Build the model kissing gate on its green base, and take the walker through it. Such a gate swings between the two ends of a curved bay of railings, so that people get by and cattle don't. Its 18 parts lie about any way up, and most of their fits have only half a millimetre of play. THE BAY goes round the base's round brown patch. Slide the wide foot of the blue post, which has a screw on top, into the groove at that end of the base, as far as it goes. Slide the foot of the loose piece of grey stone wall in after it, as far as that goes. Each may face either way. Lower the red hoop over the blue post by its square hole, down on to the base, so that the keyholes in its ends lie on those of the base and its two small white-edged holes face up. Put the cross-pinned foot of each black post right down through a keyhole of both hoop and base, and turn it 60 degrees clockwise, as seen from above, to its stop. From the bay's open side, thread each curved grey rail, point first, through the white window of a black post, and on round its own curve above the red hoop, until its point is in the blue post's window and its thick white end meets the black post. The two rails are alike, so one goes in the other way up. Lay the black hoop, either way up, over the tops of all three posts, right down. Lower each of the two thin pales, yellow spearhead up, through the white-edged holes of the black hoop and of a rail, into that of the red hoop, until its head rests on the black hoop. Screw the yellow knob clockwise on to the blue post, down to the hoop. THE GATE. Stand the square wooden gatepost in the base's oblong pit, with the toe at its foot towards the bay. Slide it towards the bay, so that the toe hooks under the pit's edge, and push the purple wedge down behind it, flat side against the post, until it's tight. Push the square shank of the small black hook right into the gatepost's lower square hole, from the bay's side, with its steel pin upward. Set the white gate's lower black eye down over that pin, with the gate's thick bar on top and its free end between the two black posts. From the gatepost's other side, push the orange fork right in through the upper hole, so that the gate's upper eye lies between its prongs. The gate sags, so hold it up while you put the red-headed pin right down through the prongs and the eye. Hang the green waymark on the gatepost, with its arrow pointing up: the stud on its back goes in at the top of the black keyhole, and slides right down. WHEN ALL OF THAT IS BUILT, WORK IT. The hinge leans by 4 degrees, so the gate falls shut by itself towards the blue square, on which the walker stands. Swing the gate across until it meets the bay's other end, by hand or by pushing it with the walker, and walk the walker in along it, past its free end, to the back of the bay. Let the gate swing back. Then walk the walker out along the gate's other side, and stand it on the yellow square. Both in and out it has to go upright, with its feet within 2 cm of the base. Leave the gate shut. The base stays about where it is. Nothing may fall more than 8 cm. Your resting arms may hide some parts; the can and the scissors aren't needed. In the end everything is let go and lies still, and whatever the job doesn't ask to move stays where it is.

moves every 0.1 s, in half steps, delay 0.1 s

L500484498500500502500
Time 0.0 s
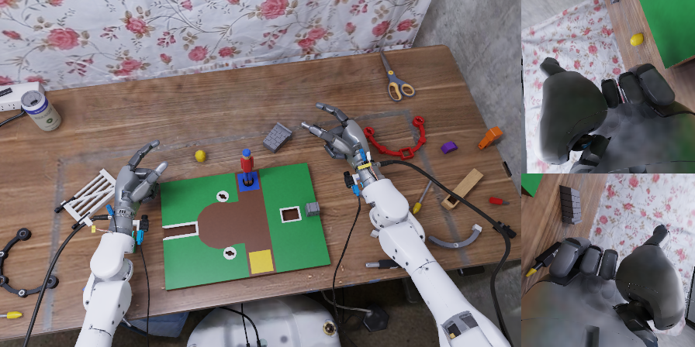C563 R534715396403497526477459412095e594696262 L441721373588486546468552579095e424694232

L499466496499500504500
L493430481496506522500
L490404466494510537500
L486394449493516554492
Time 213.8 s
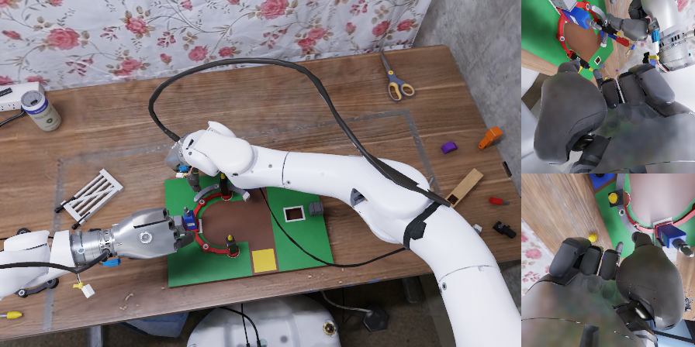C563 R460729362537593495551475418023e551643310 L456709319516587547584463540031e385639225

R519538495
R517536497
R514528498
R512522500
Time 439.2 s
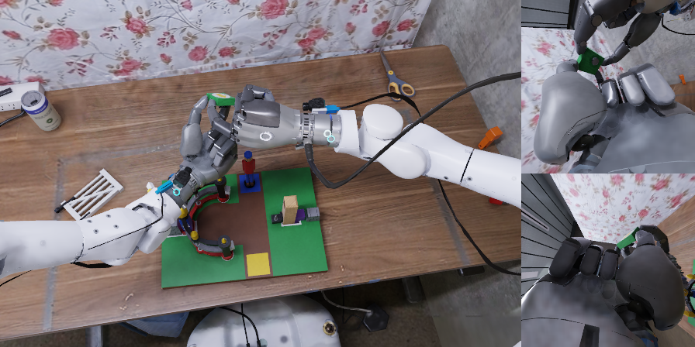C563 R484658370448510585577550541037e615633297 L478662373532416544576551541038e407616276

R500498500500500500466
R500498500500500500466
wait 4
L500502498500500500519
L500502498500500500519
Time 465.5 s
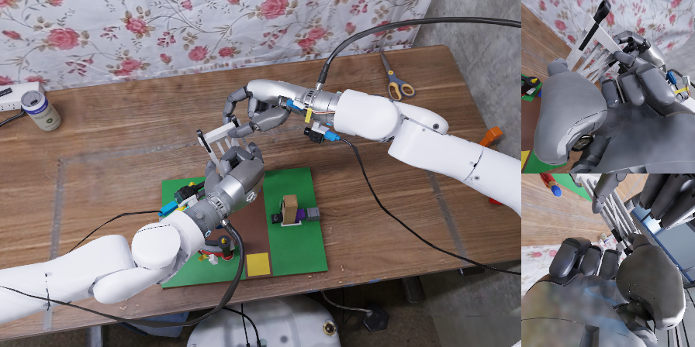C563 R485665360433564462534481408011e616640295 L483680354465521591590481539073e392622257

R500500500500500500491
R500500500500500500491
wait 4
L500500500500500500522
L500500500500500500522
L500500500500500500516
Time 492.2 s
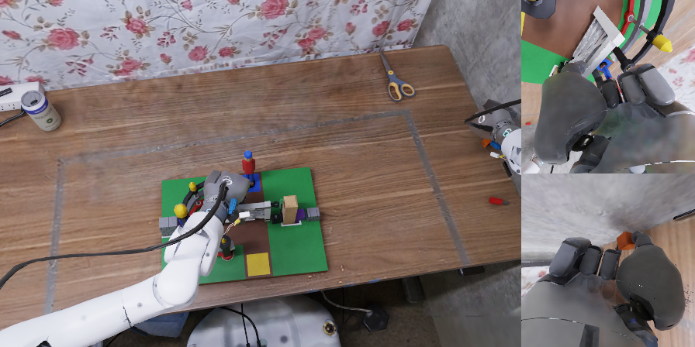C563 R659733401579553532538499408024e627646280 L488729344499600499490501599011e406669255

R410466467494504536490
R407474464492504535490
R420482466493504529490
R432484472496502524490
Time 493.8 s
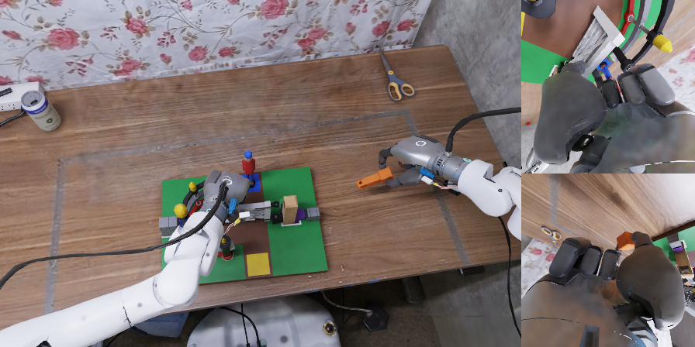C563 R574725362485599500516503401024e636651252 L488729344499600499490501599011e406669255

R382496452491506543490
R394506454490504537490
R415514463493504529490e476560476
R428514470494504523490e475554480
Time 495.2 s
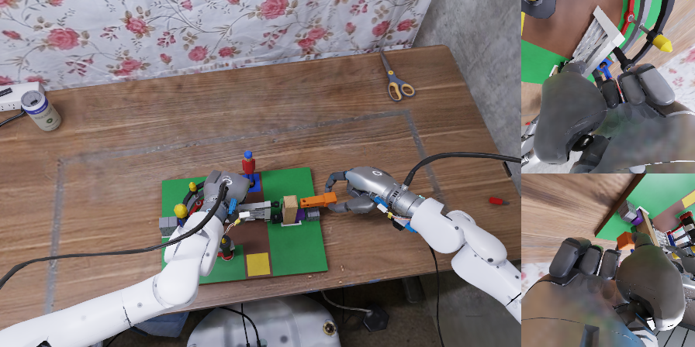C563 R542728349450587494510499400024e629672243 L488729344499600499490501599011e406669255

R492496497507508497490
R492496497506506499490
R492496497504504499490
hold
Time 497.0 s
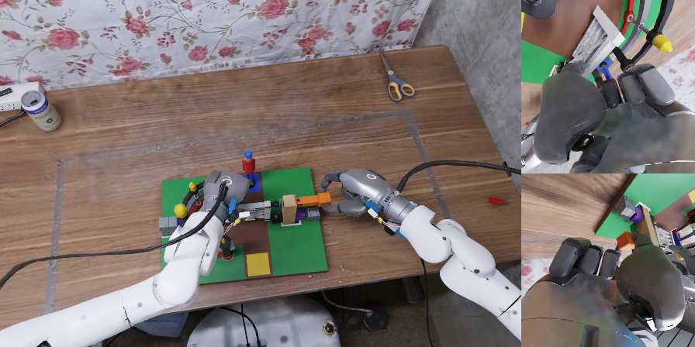C563 R538727349453588501504503400024e629673241 L488729344499600499490500599011e406669255

R496502497
hold
hold
R500500500500498500508
R502498502
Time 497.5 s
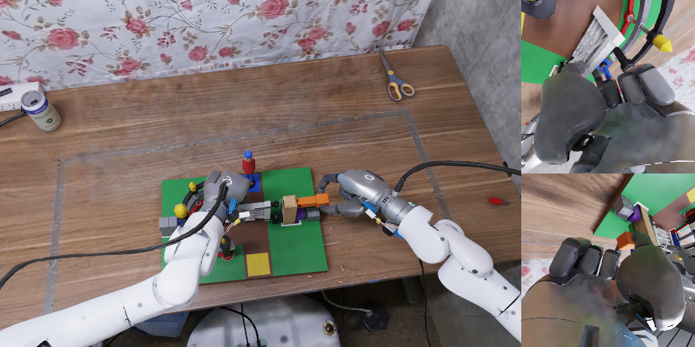C563 R537727349453588501505503400024e629674241 L488729344499600499490501599011e406669255

R500498502
R496498501
R494498501
R490498498
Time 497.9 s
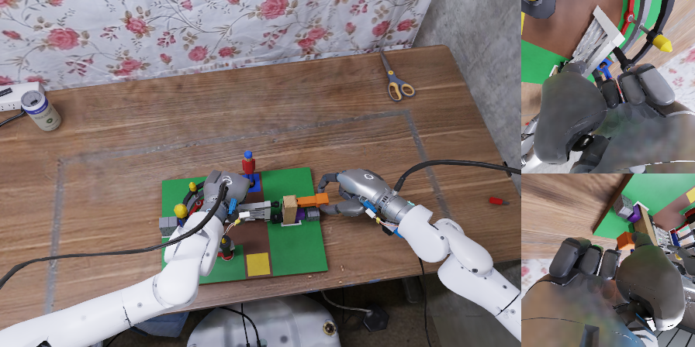C563 R537727349453588500505503400024e628674241 L488729344499600499490501599011e406669255

R490498498
R488500498
R488500500
R488498500
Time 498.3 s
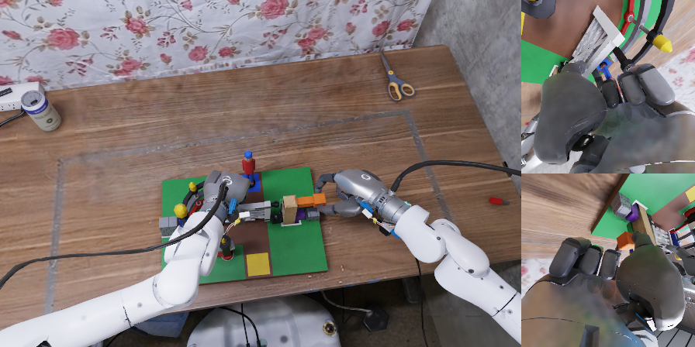C563 R535727349453588500505503400024e628674242 L488729344499600499490501599011e406669255

R490498498
R492498499
R494500499
R496500499
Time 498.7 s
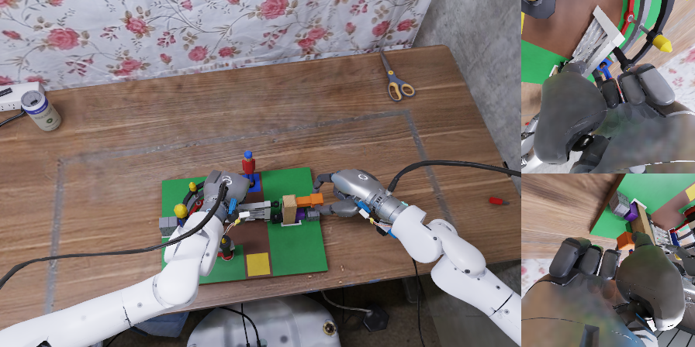C563 R534727349453588500505503400024e627675242 L488729344499600499490501599011e406669255

hold
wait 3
R498498498498500500500
R498496500
R494496499
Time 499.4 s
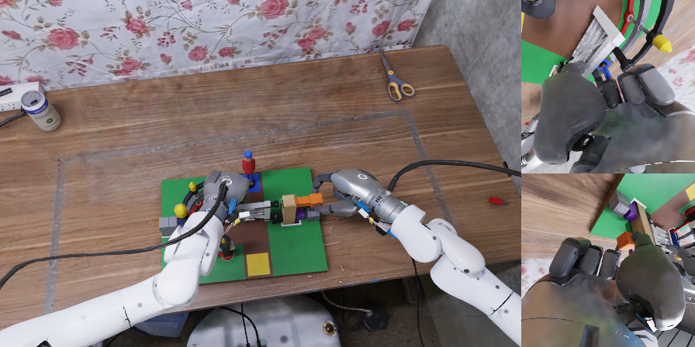C563 R534727348453588500505503400024e627675242 L488729344499600499490500599011e406669255

R492498501
R490498500
R489496502
R489496502
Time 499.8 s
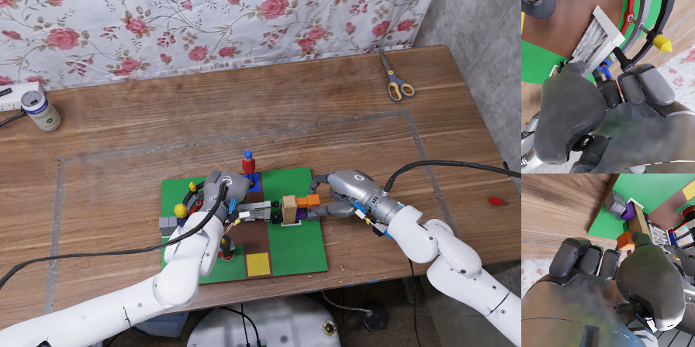C563 R532727348453588499505502400024e627676243 L488729344499600499490501600011e406669255

R488496502
R490498500
R492498501
R497496504
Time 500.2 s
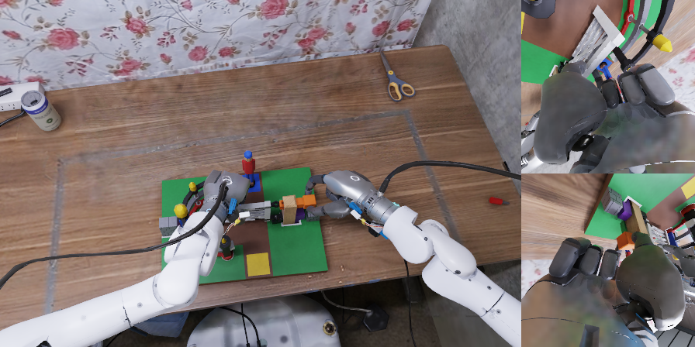C563 R529727348453588499505502400024e626677243 L488729344499600499490500600011e406669255

R500496502
R502496502
R502496502
R502496502
R502498502
R502498502
R502498502
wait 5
R500498502502500500500
R500498500506500501500
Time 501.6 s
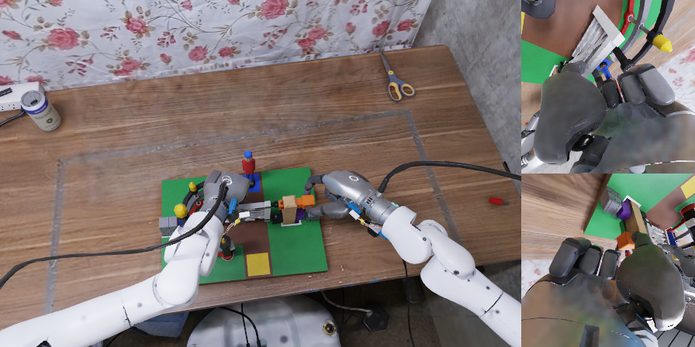C563 R529727348453588499505502400024e626677243 L488729344499600499490500599011e406669255

R496498499
R492500499
R488500500
R484500497
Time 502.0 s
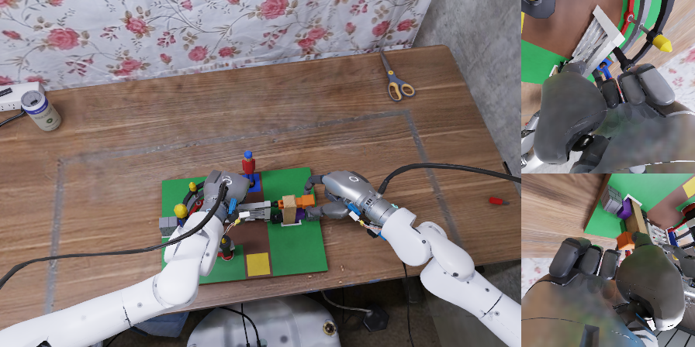C563 R529727348453588501505504400024e626678243 L488729344499600499490500599011e406669255

R485500495
R485500495
R483502495
R483502495
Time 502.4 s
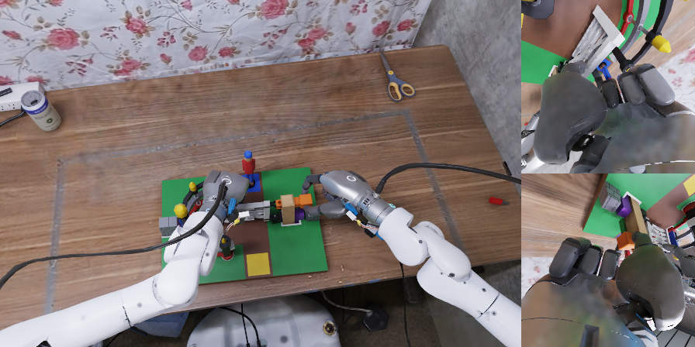C563 R527727348453588502505504400024e625678243 L488729344499600499490500599011e406669254

R490502496
R494502497
R494502497
R496502497
R496502497
R496502497
hold
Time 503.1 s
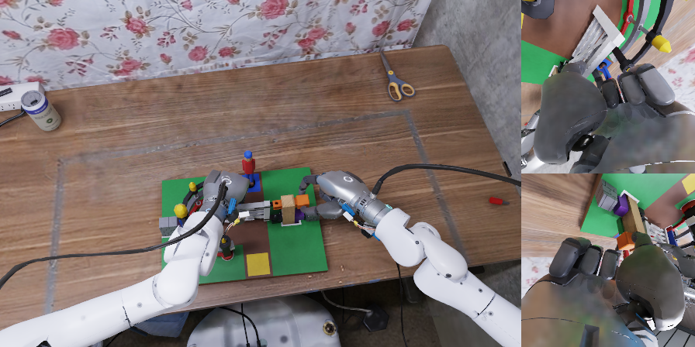C563 R526727348453588502505505400024e624679244 L488729344499600499490500599011e406669254

hold
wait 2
R502500500500500502490
R504500501
R506502501499502504490
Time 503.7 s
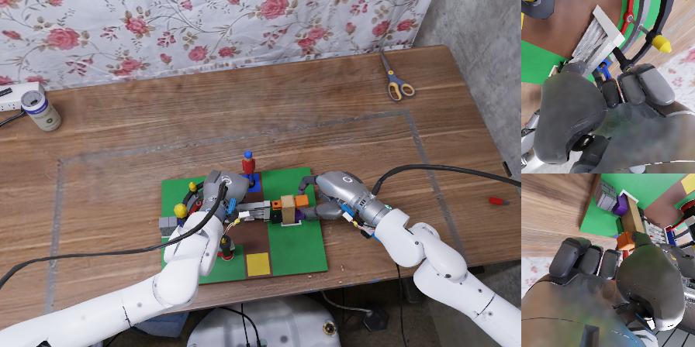C563 R525727347452588502505505400024e624679243 L488729344499600499490500599011e406669254

R508502503
R510504504501502506490
R512504504501500508490
R513504504499502506490
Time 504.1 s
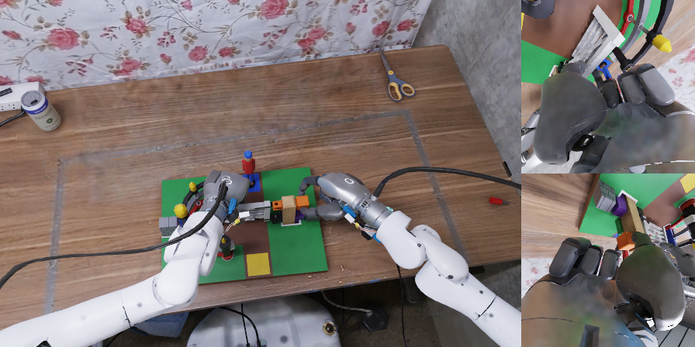C563 R526727347449586502505505400024e624679242 L488729344499600500490500599011e406669255

R512504504499502504490
R508502503
R508502503
R508502503
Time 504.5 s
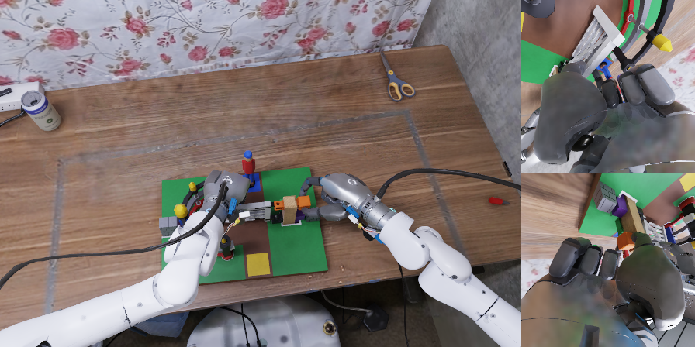C563 R526728347446584502505505400024e624679242 L488729344499600500490500600011e406669255

R505502505
R504502503
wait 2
R502498500498500500508
R502498500498500498500
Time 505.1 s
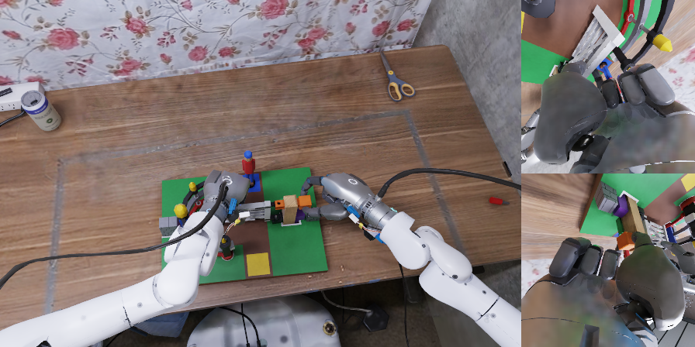C563 R527728347446584502504505400024e624679242 L488729344499600499490500600011e406669255

R500496502
R496496501
R494496499
R490496498
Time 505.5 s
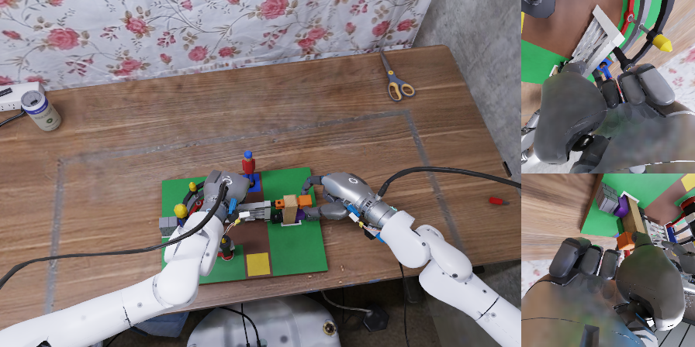C563 R527728348447585501504504400024e624679242 L488729344499600499490500599011e406669255

R490496498
R488496498
R490498496
R492498497
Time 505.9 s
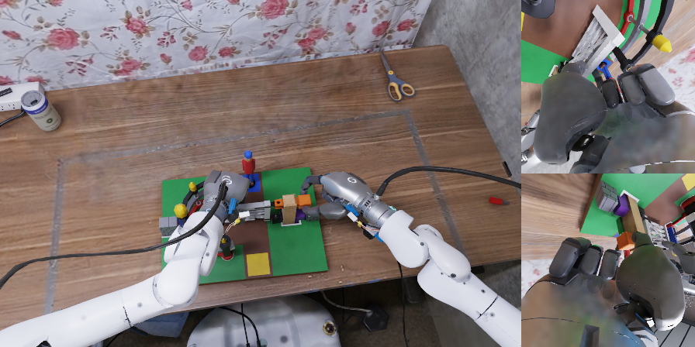C563 R527727348448585502504504400024e624680242 L488729344499600499490500599011e406669255

R492498497
R492498497
R492498497
R492498497
R492498497
R494498497
R494498497
R494498497
R496498497
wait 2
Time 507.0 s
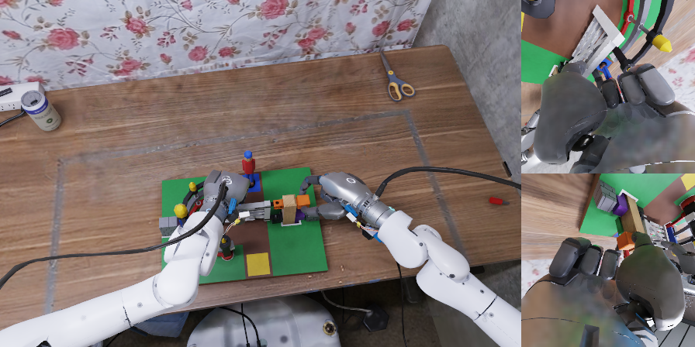C563 R526727348447585502504504400024e624680242 L488729344499600499490500599011e406669255

hold
R498498500498498498500
R500498500496498497500
R500496500
R498498500
R496498499
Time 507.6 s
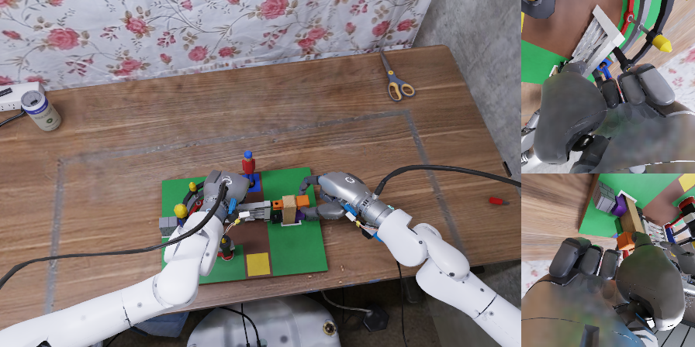C563 R526727347448585500505503400024e624680243 L488729344499600499490500599011e406669255

R494498499
R496498501
hold
hold
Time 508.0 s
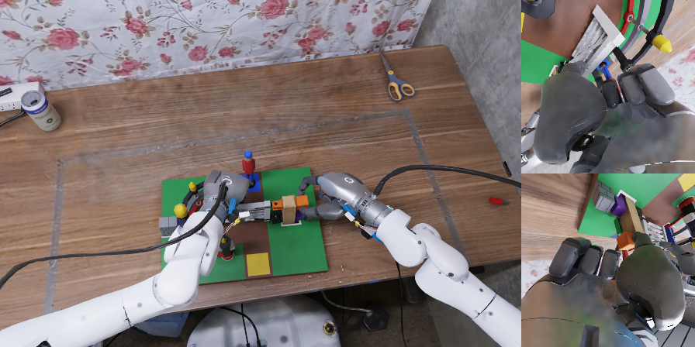C563 R525727347448586500505503400024e624680243 L488729344499600499490500599011e406669255

hold
hold
hold
hold
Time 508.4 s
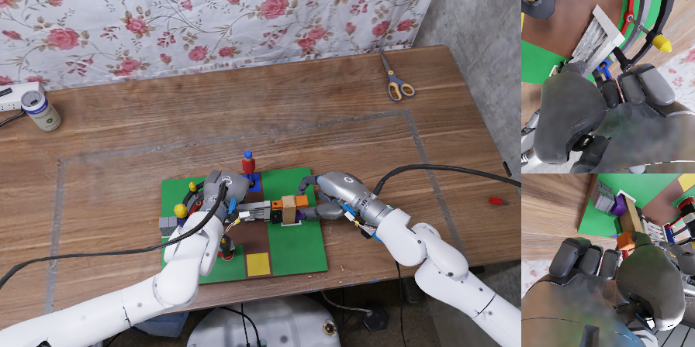C563 R525727347448586500505503400024e624680243 L488729344499600499490500599011e406669255

hold
R502500500500500500490
hold
R506502501499502504490
R508504501499502506490
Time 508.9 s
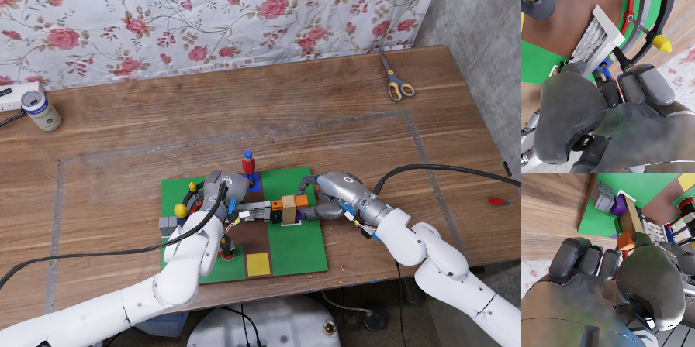C563 R525727347448585500505502400024e624680243 L488729344499600499490500599011e406669255

R510506504499500506490
R510504504499500506490
R508504503
R506504503
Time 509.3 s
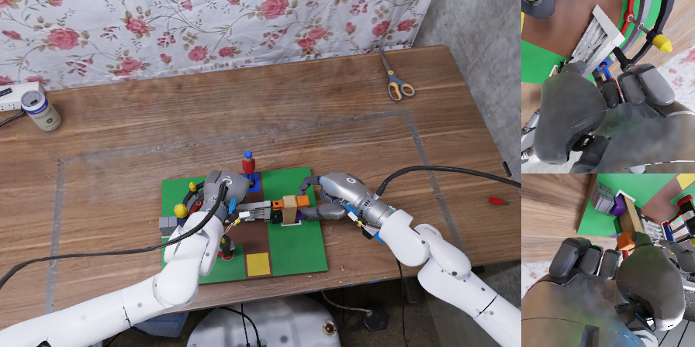C563 R526728347444583499505502400024e624680242 L488729344499600499490500600011e406669255

R506504501
R506502501
R506502501
R504502503
R504502503
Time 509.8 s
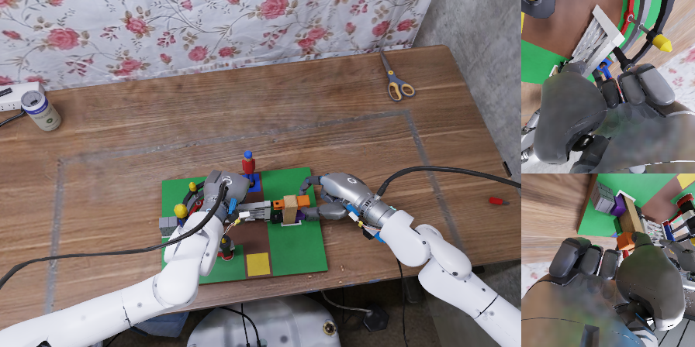C563 R526728347444583499505502400024e624680242 L488729344499600499490500600011e406669255

R502502500
R502502500500500500520
R502502500500500500520
R502502500500500500511
R500504498
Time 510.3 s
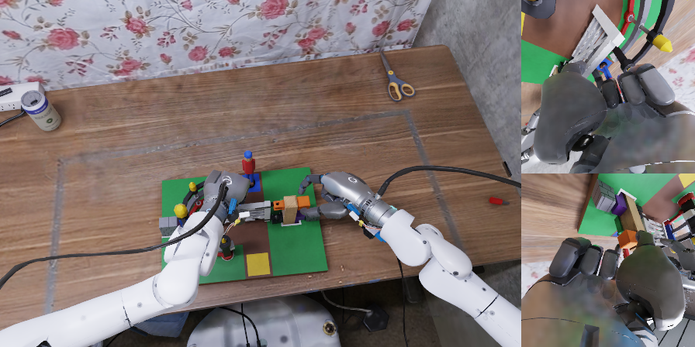C563 R526727348444583500505503400037e624680242 L488729344499600499490501600011e406669255

R498504498
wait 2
R504496499
R508488499
R514480500
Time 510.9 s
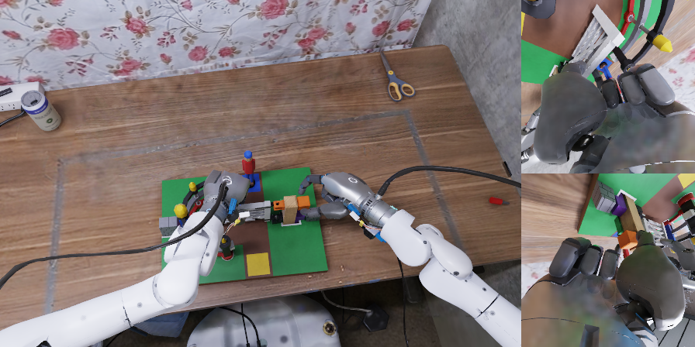C563 R527727348444583499505502400037e624680242 L488729344499600499490501599011e406669255

R516476501
R520470501
R522466500
R520472501
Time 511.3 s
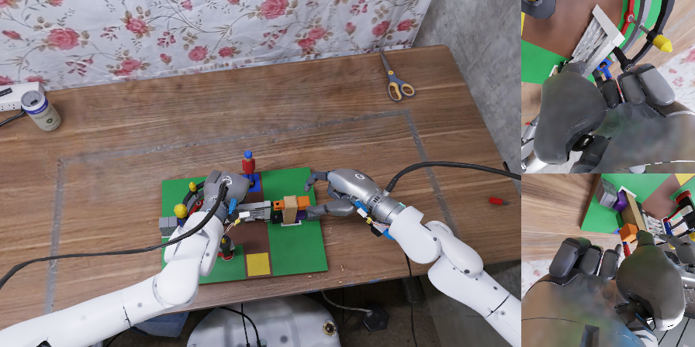C563 R530722348444583499505502400037e626677241 L488729344499600499490501599011e406669255

R514482502
R506492501
hold
hold
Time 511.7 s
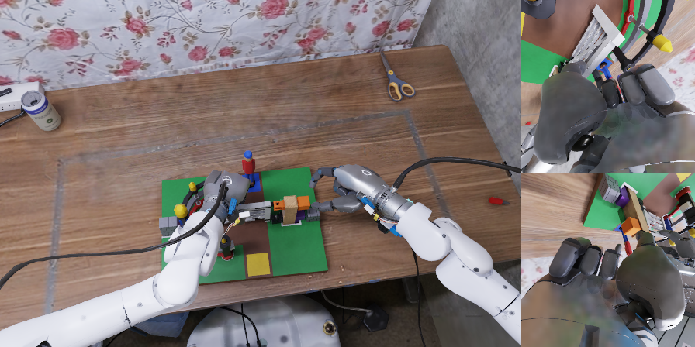C563 R532719348444583499504502400037e628675240 L488729344499600499490501599011e406669255

hold
R514490500
R528480505
R568484516501500496500
R604494523501498494500
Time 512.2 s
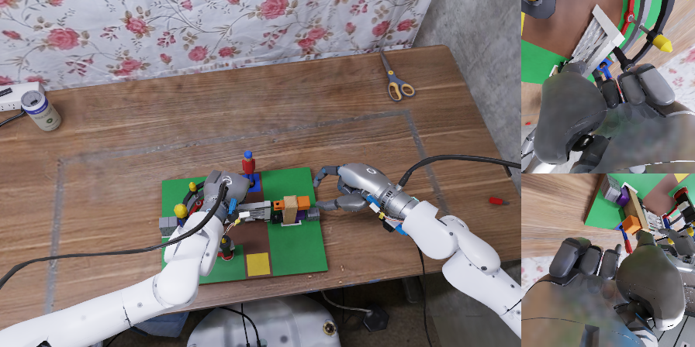C563 R536717348444583499506502400037e629673240 L488729344499600499490501599011e406669255

R585536522500498490496
R548572516498498488500
R477578494497496491500
R429566486
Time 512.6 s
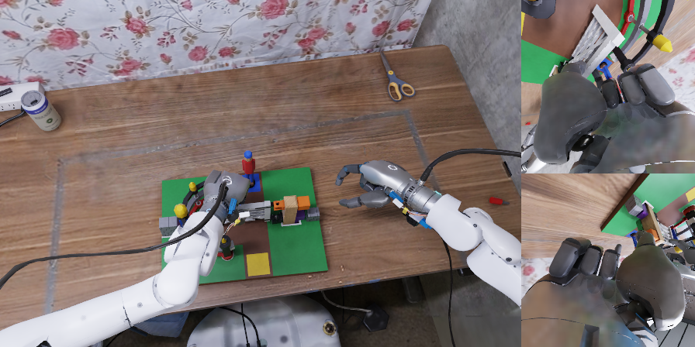C563 R548724351450586498508502400036e630670241 L488729344499600499490501599011e406669255

R418544482498496500500
R432534484
R453524492
R465522492
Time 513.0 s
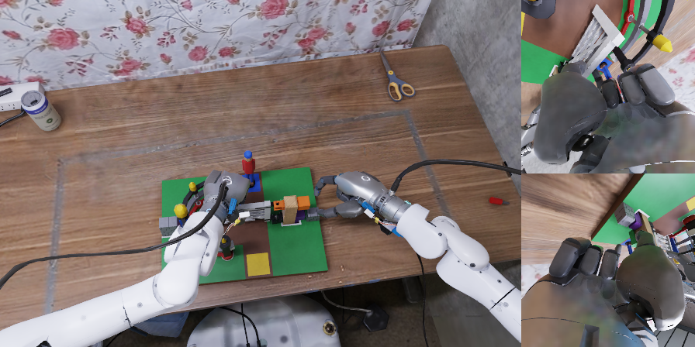C563 R537733349451587496509501400036e626676244 L488729344499600499490501599011e406669255

R480512497
R492504499
hold
hold
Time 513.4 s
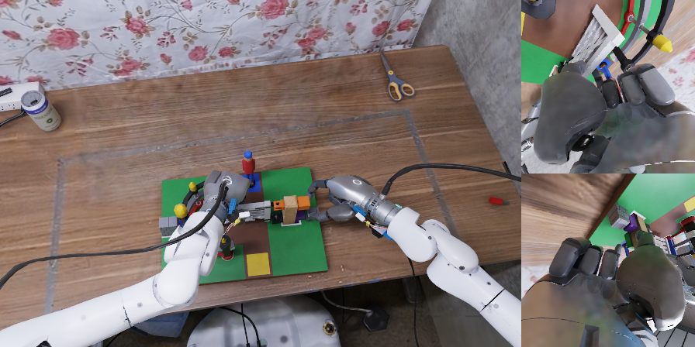C563 R532736348451587496510500400036e624679244 L488729344499600499490501599011e406669255

R495510503
R491518503
R482530499
R478536498
R478532496
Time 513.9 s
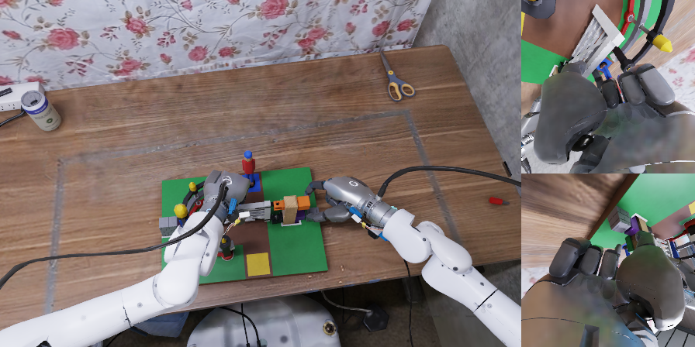C563 R531740349451587496509501400036e622681245 L488729344499600499490501599011e406669255

R484526497
R486522498
R486522498
R488516498
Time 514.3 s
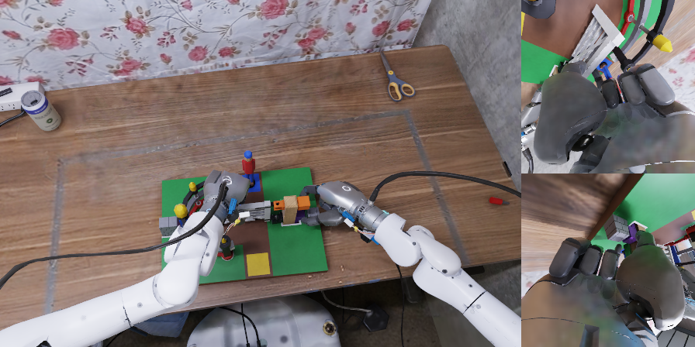C563 R528745348451587496509501400036e620684245 L488729344499600499490501599011e406669255

R490512498
R494508501
R496504499
hold
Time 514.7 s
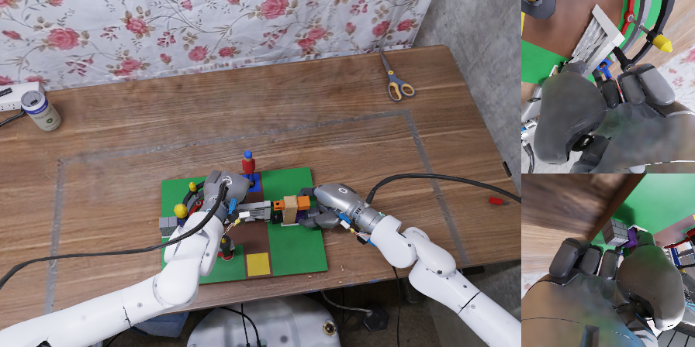C563 R526747348451587496509501400036e619685246 L488729344499600499490501599011e406669255

hold
hold
R498500500500498500464
R498500500500498500464
R500500500500500500483
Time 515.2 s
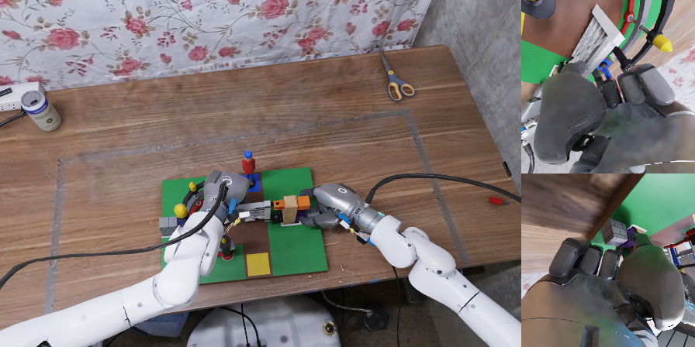C563 R526747348451587496510501401019e618685246 L488729344499600499490501599011e406669255

R500500500500500500483
R500502500500500500483
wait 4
R500504498
R500506498
R503510496498502498490
R505514493
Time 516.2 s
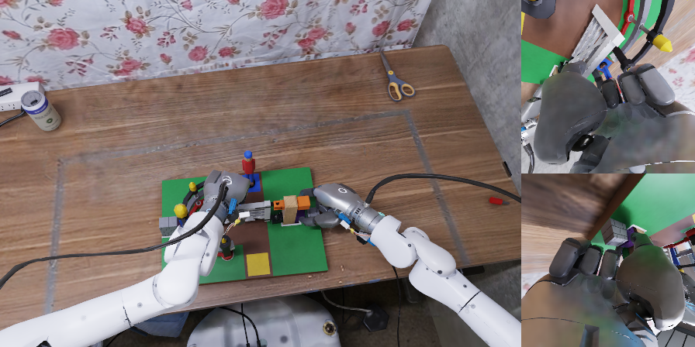C563 R526747348451587496510501401019e618685246 L488729344499600499490501599011e406669255

R506518491496500497490
R508522491494500497490
R508524489495500495490
R510526489493500495490
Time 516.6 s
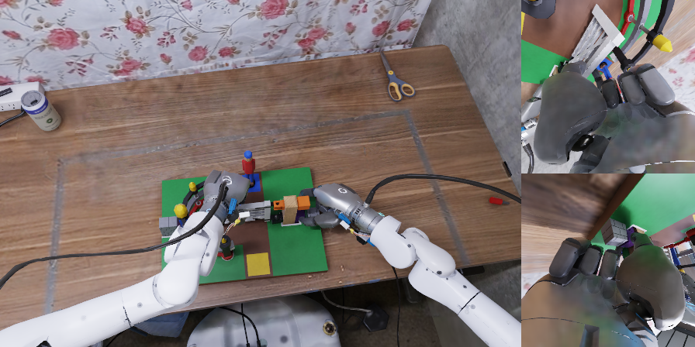C563 R526747348451587496510501400019e618685246 L488729344499600499490501599011e406669255

R508526489495500495490
R508526489495500495490
R508526487494500497490
R508526487494502497490
R508526489495502495490
R508526489495500495490
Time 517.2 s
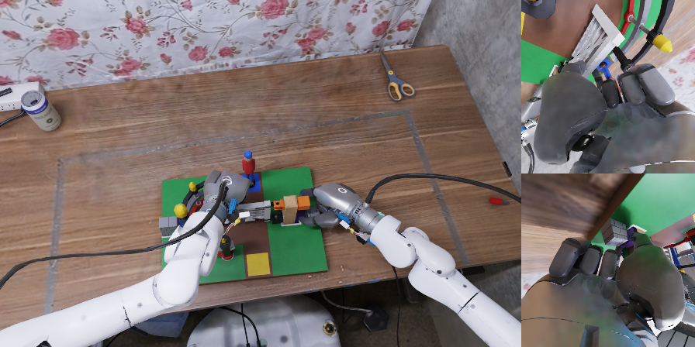C563 R526747348451587496510501400019e618685246 L488729344499600499490501599011e406669255

R508526487494500497490
R510526488494500497490
R508526489495500495490
R508526489495500495490
